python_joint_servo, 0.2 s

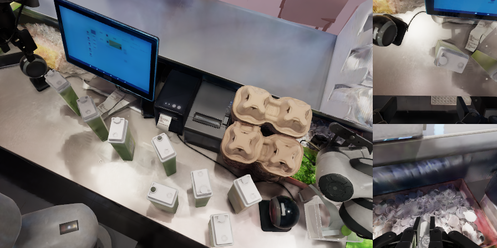R joints 113 -59 -114 -133 -143 128 110, 626 -287 76, 74 -17 -66, -23 -97 -1, 18. L joints 40 6 2 -108 8 106 38, 385 693 305, -20 0 -98, 1 -100 0, 89. Camera 105 27 906, 41 18 -89, 41 -91 0
right.servo_j([1.971, -1.030, -1.986, -2.325, -2.492, 2.236, 1.917])
right.gripper.move(0.018)
left.servo_j([0.698, 0.106, 0.029, -1.890, 0.133, 1.842, 0.669])
left.gripper.move(0.089)

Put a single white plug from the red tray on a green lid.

right.servo_j([1.970, -0.971, -1.897, -2.401, -2.374, 2.139, 1.947])
right.gripper.move(0.000)
